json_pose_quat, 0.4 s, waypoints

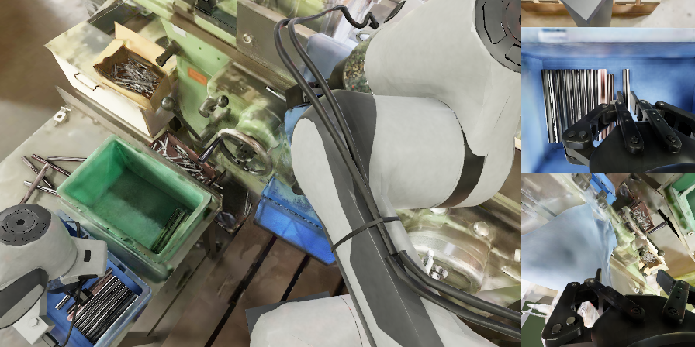R 350 -360 401, 48 2 -88, -1 100 2, 88. L 193 153 20, -13 16 -98, 77 64 0, 17. Camera 45 -143 848, 39 -18 -90, -21 -97 11
{"right": {"position": [0.350, -0.360, 0.401], "rotation": [0.247, -0.003, 0.969, 0.010], "gripper": 0.088}, "left": {"position": [0.193, 0.153, 0.020], "rotation": [0.092, -0.421, -0.901, -0.045], "gripper": 0.017}}

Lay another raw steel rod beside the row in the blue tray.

{"left": {"position": [0.212, 0.160, 0.091], "rotation": [0.106, -0.396, -0.912, -0.029], "gripper": 0.018}}
